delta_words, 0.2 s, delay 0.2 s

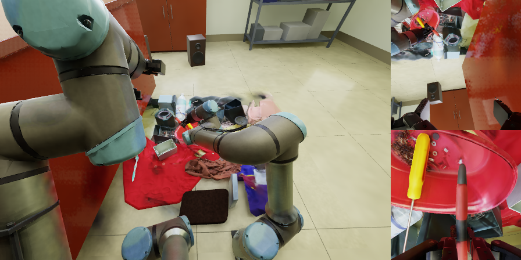R -110 733 746, -60 73 34, -49 1 -87, 16. L -164 200 424, -13 56 82, -99 -15 -6, 88. Camera 889, -2 73 68, 100 2 0

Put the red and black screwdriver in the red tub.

R down 71 tipaway 0 close 16 L right 0
